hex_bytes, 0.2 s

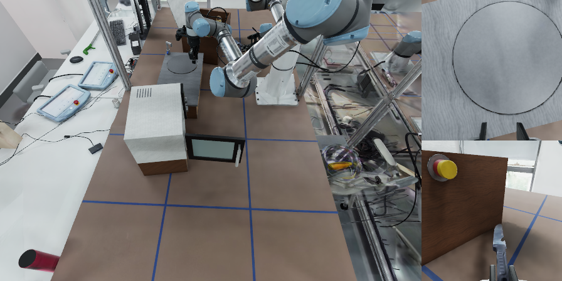R 250 941 1535, -41 40 82, 88 -6 47, 20. L -101 818 1192, -1 100 2, 29 -2 96, 40. Camera 1014, 0 82 58, 100 0 0

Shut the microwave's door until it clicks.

A8787172B7A4705591FFF94B63F6477AA84E770B27
